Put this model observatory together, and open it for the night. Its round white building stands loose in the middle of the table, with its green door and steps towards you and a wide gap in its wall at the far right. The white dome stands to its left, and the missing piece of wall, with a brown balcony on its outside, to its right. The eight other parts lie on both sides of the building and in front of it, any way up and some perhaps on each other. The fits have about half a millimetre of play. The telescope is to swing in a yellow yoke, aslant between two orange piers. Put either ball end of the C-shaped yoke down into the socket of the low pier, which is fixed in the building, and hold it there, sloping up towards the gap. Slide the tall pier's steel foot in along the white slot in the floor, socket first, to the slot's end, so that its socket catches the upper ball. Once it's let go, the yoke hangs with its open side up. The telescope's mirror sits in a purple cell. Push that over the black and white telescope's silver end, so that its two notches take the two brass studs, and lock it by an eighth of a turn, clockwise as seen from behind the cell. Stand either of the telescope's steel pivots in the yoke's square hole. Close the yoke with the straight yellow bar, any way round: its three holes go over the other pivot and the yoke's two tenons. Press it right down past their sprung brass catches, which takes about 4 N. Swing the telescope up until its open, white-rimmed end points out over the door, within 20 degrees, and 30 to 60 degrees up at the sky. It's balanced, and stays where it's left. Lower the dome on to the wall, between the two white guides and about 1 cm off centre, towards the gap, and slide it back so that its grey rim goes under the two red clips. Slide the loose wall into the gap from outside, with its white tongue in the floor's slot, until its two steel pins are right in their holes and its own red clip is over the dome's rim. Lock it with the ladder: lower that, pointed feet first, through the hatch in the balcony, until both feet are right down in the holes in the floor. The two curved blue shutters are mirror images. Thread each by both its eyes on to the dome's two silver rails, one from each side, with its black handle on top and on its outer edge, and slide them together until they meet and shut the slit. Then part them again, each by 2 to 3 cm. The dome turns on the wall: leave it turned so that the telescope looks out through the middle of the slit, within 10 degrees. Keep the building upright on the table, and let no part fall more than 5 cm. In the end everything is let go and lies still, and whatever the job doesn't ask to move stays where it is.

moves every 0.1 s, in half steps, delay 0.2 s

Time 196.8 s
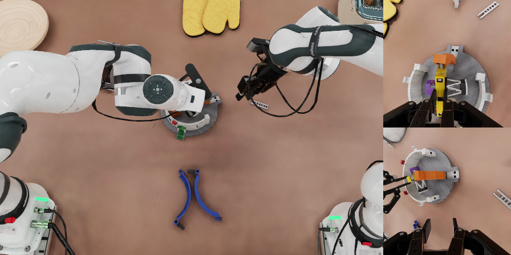C568 R540735373452586480580552530042e622606306 L495748377518591538553524419016e409616307

L511520509
L511520509
L512520507
L512518507
L509516505
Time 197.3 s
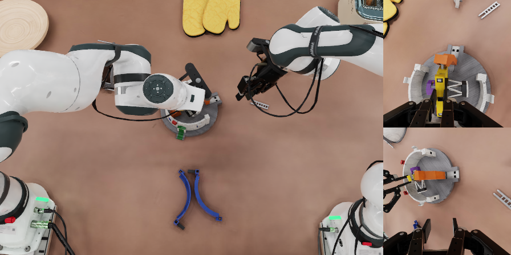C568 R540735373452586480580552530042e622606306 L496749378518591538553523419016e409616307

L505508503
L500506500
L500506500
L500504500
L501502503498502499490
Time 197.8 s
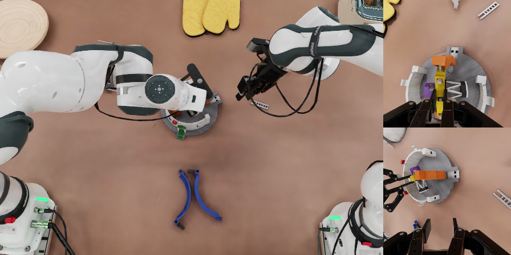C568 R540735373452586480580552530042e622606306 L497750378519590538553524418016e410617308

L501500503492506498490
L500500504485512494490
L497500505476518489490
L491500504469522485490
L489500503467524486490
L486502501465526485490
